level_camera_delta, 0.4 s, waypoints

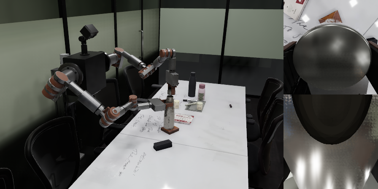R 202 715 1778, 94 1 33, -33 0 94, 67. L 217 630 1791, 0 100 -3, 24 -3 -97, 59. Camera 943, 0 34 94, 100 0 0

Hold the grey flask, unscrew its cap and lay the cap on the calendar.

R499502499500500500505 L538500573502500500459
